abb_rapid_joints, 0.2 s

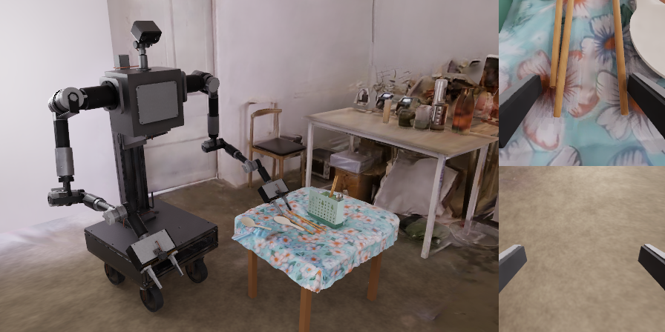R joints 109 -77 -87 -78 17 50 -7, 709 -422 123, 74 0 -67, 0 -100 0, 82. L joints -78 -80 107 -98 7 39 -14, 613 405 37, 71 -9 -70, -17 -98 -4, 60. Torso joints 416. Base. Camera 1640 -1100 945, -61 72 -34, 76 65 0
T_ROB_R: MoveAbsJ [109.2,-77.4,-86.7,-77.7,16.5,50.2,-7.2], vmax, fine, tool0;
T_ROB_R: g_MoveTo 82.0;
T_ROB_L: MoveAbsJ [-78.3,-79.9,107.2,-97.7,6.5,38.9,-13.9], vmax, fine, tool0;
T_ROB_L: g_MoveTo 59.8;
Set_torso [416.0];
Set_base [0.0,0.0,0.0];

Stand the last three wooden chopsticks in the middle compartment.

T_ROB_L: MoveAbsJ [-78.3,-79.4,107.0,-97.5,6.2,38.6,-13.8], vmax, fine, tool0;
T_ROB_L: g_MoveTo 49.5;
Set_base [0.0,0.0,-0.1];
